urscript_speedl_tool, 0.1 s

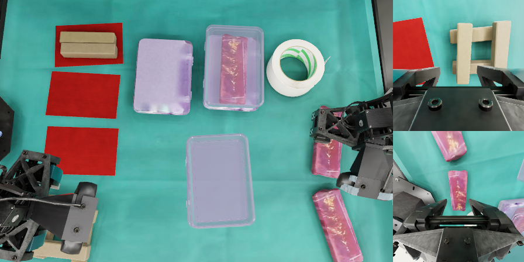R 295 624 120, 1 100 0, -98 1 18, 64. L -232 570 -8, 4 100 -4, -18 -3 -98, 52. Camera 680, 3 98 21, 100 -3 0

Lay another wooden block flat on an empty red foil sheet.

speedl(in_tool([0.000, 0.000, 0.000, 0.00, 0.00, 0.00]), a=5) # right
rq_move(1) # right
speedl(in_tool([-0.007, -0.001, 0.039, 0.00, -0.03, 0.00]), a=5) # left
rq_move(56) # left
